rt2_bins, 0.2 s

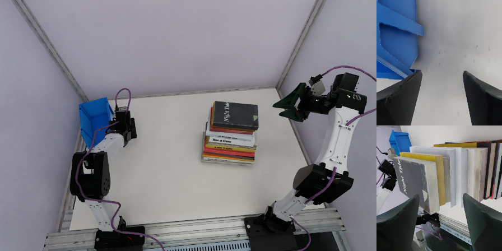R 354 -352 341, 65 53 -54, -15 -61 -78, 56. L 468 319 59, 65 31 -69, 23 -95 -22, 53. Camera -101 14 976, 54 -2 -84, -7 -100 -2

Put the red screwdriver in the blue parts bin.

0 128 128 128 128 128 128 90 125 135 127 129 129 127 106
